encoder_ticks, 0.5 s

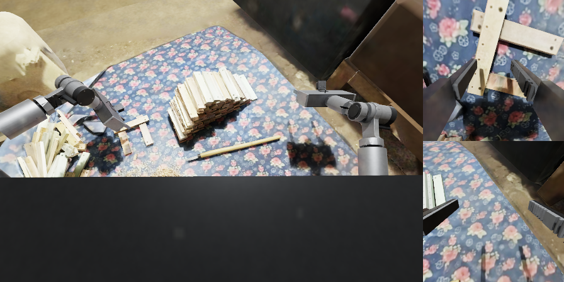R joints 113 -78 -85 -76 15 53 -9, 653 -399 168, 73 -1 -68, -1 -100 1, 92. L joints -117 -64 141 -75 -42 66 18, 563 367 72, 12 -15 -98, -78 -62 0, 43. Torso joints 12. Base. Camera 145 -1 842, 40 -1 -92, -1 -100 0
3331,1160,1078,1182,2223,2656,1950,92,721,1325,3655,1196,1574,2795,2251,43,12,0,0,2048

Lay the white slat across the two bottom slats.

3331,1161,1078,1182,2223,2656,1950,92,885,1489,3598,966,1652,2855,1962,43,12,0,0,2048
